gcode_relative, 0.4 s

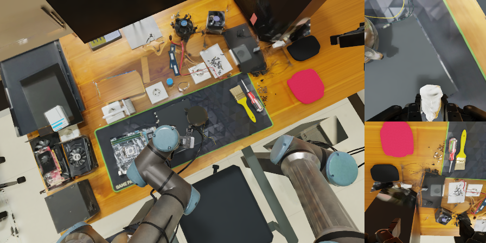R 375 -485 424, 46 0 -89, -1 100 0, 88. L 330 67 39, 0 0 -100, -86 51 -1, 31. Camera 269 46 895, 15 -7 -99, -42 -91 0

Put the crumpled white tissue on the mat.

T2 G91 G1 X-0.3 Y0.0 Z0.8 A0.0 B0.0 C0.0 S0.0
